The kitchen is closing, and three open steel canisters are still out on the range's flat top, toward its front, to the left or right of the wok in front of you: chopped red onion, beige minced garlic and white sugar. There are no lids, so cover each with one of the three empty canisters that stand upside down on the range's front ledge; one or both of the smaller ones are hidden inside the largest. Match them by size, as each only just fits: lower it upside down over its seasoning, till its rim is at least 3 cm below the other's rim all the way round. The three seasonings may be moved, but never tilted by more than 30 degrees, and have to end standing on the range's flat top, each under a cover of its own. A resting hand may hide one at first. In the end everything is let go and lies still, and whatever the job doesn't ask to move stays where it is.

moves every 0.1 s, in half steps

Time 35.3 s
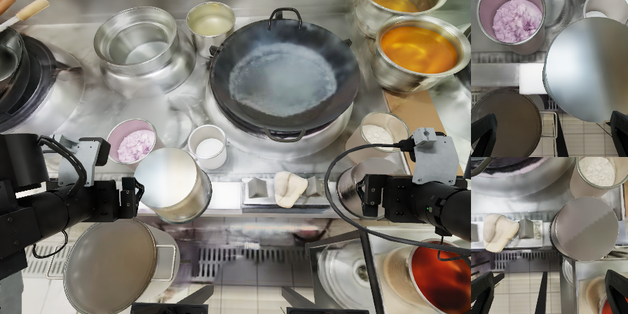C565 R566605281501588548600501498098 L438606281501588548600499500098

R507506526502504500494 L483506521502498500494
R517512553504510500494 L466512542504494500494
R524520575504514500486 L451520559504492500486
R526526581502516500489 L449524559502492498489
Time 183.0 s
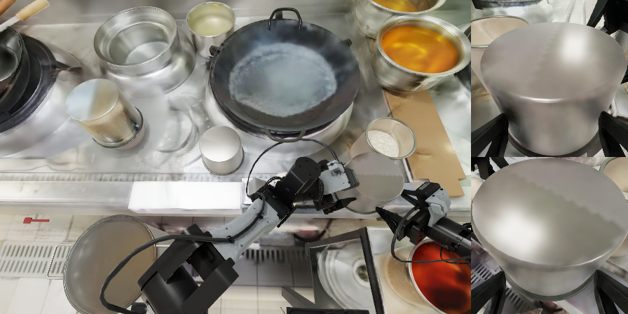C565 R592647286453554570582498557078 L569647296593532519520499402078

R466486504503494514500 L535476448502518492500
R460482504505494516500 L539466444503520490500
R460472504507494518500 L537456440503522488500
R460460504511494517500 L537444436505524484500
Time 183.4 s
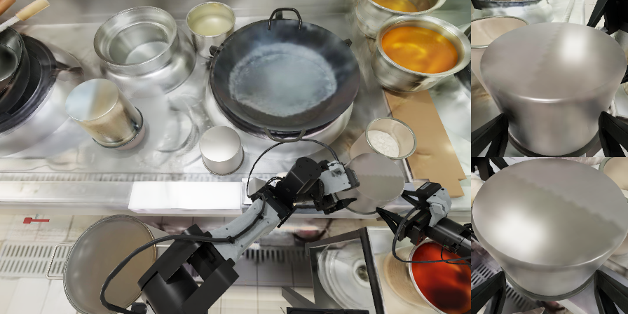C565 R592647285453554569583500556078 L570647295593532519520499402078

R460448502515494515500 L532432434505524482500
R458436502519494513500 L528422432505524480500
R456424502523494513500 L522414431507522480500
R454414505525494511500 L518404431507522480500
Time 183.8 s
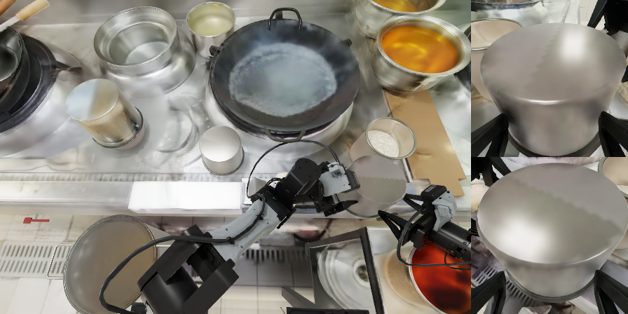C565 R592645282452555569584504554078 L570646293594530516518498402078

R454410506529492510500 L516392435509520477500
R456408508529494510500 L517382439511522477500
R458410510531494510500 L517372441511522475500
R458410510531494510500 L517362443513522473500
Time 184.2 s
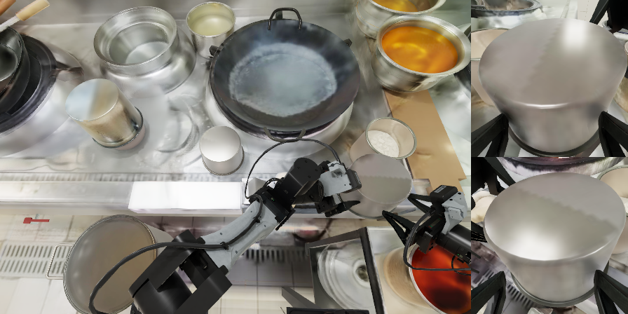C565 R590638281453552571585504553078 L569642292595528516517497402078

R458410510529494510500 L517358445513522473500
R458412510529494510500 L515354447514522471500
R463424512527492511500 L517366449515522473500
R465424512527494511500 L517364449515522473500
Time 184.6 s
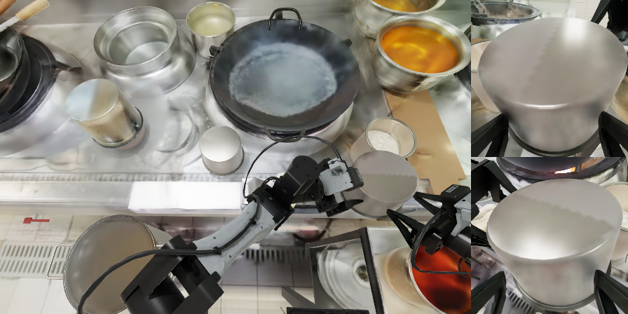C565 R589632280453548574585505552078 L568637292595526515517497401078

R465422512525494509500 L517360451515522473500
R467430512524494507500 L517362451517522473500
R471438514522494503500 L519364451517522473500
R473450514520494503500 L519366451519522473500
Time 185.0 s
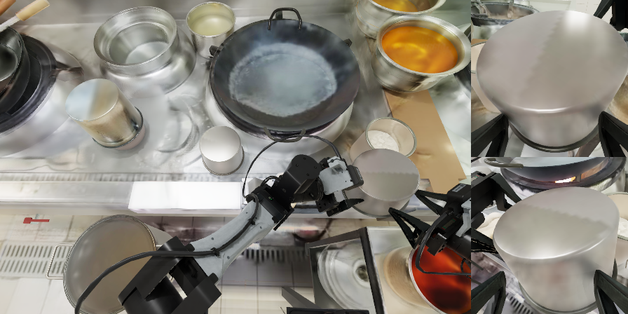C565 R588628280452546575585505552078 L568636292596525515517495402078

R473440512520494505500 L519358451519524473500
R473440512520494505500 L519358451519524473500
R473442512520494503500 L519358451519524473500
R473450512520494503500 L519366449519522473500
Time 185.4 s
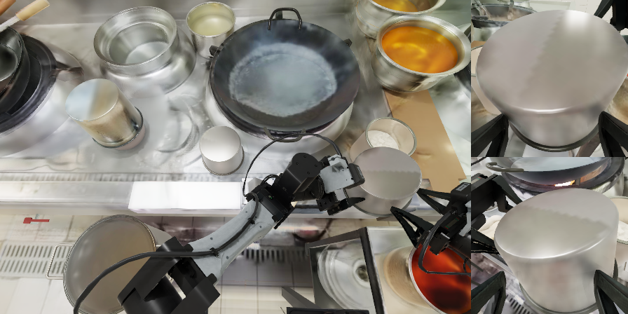C565 R588627281452545575585505552078 L568634292596525515517495401078

R472440510520494505500 L517356447518524471500
R472442510520494505500 L517356447518524471500
R473444512520494503500 L517358447519524473500
R475452511520494503500 L517364447521522473500
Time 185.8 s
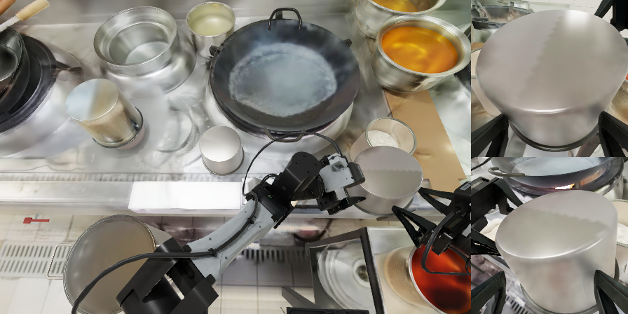C565 R588625281451544576585506552078 L568633292596524515516495401078

R474454509518494501500 L517366447521524473500
R474454509518494501500 L517366447521524473500
R474454509518494501500 L517366447521524473500
R474456509518494501500 L517366447521524473500
R474454509518494501500 L517366447521524473500
R474454509518494501500 L517366447521524473500
R474456509518494501500 L519366447521524473500
R474454509518494501500 L517366447521524473500
R474454509518494501500 L517366447521524473500
R474456509518494501500 L517366447521524473500
R500500500500500500500 L500500500500500500500
hold
L502494498
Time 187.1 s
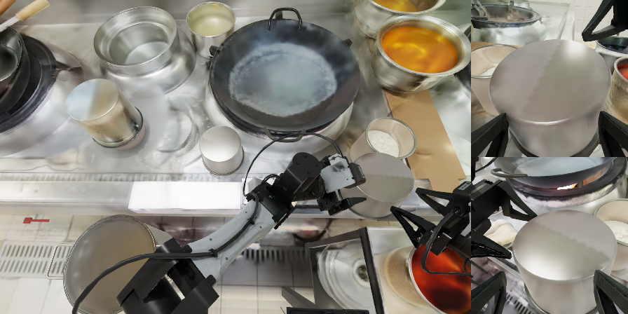C565 R587625280450544575585508552078 L569633291596525514516494401078

R504498502 L500492500
R508498502 L494492508
R508498502 L493490510
R506498502 L493490510
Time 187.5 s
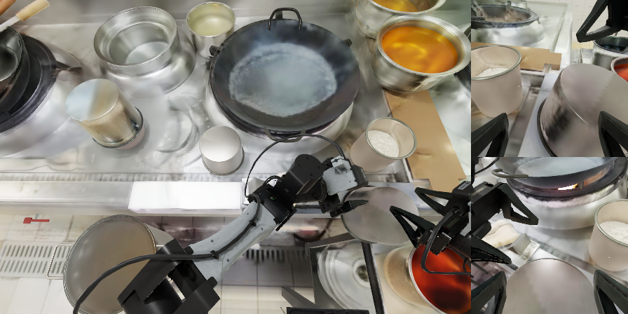C565 R587625281450543575585508552078 L569634291596525514515494401078

R506498500 L492490508
R506498500 L496492504
R504498500 L496492504
L496494504
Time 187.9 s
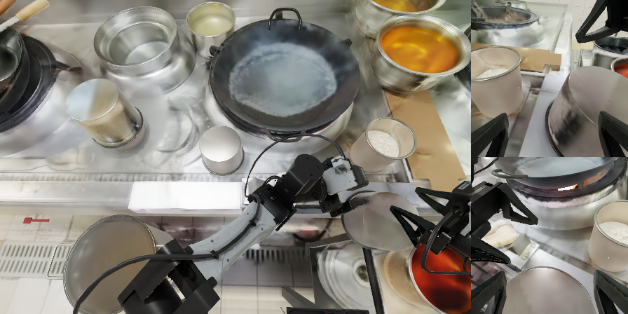C565 R587625281450543575585507552078 L569633291596524513515495401078

L496494504
R499502488496510496500 L494492504
R499506478492518492500 L492490504
R494510458484532493491 L492486502500500500505
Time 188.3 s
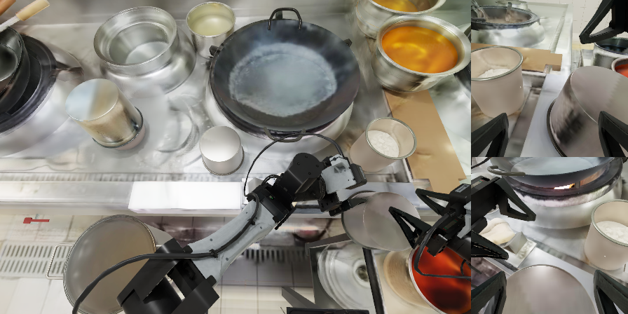C565 R587625280455544577587503549075 L569633291596524514515495401079

R495512446476542493491 L492480500500500500505
R495518438468548498491 L492476498502500500507
R497524438464550500495 L490472499
R501530438464552502492 L490466497504500498506
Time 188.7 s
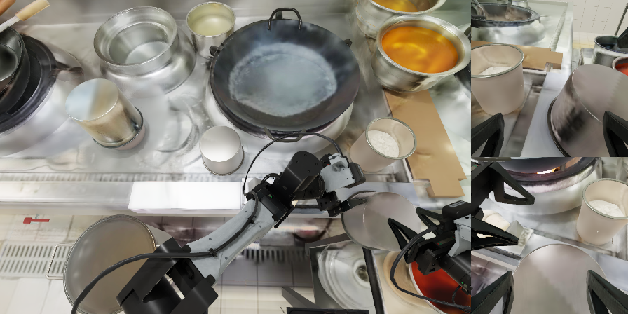C565 R584626271474554580595501530064 L568634292596525513516493401087

R503532438464554502494 L490460497
R505536438464556502492 L490456495504500496505
R507538440464556502495 L490454495504500496500
R512532455470544504500 L492460494
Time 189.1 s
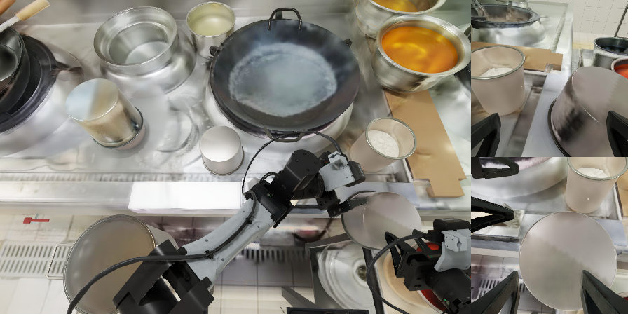C565 R582629263493565576600502507055 L568632292596525513516493401092

R512532461474540503494 L492464494504500498505
R508536464476536505494 L492466494504500498505
R504534462478534503500 L492464494
R504526468480528503500 L492464494
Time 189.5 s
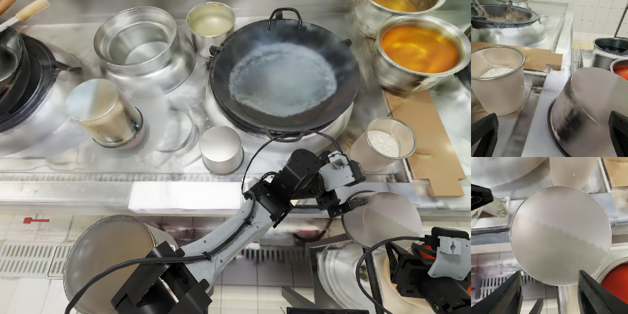C565 R583632258504571570600503491050 L567631292596525513516493401096

R505522478484520503500 L492466494
R503522480484518503500 L492468496
R501522478486518503500 L492468496
R501522476486518503500 L492468496
